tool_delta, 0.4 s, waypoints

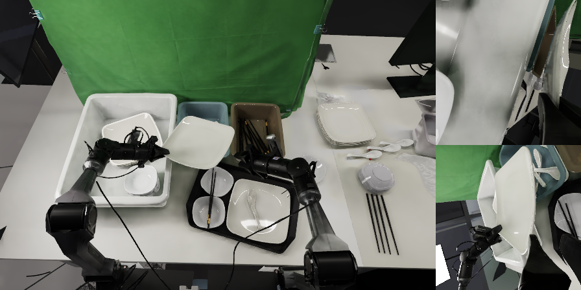R 99 785 458, -68 55 48, 44 84 -33, 34. L -173 846 517, 76 56 34, 46 -83 32, 4. Camera 1039, 2 84 55, 100 -3 0

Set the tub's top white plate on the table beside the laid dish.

R502499504501500502501 L499532490492501509496
